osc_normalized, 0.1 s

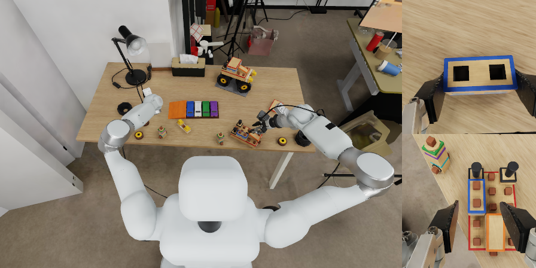R 542 -230 148, 31 52 -80, 85 -52 -1, 47. L 790 365 23, 56 25 -79, 41 -91 0, 63. Camera -171 20 1177, 55 2 -84, 2 -100 -1

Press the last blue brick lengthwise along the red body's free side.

[0.000, 0.000, 0.000, 0.000, 0.000, 0.000, 0.04, -0.001, 0.002, 0.000, 0.000, 0.000, 0.000, -0.01]
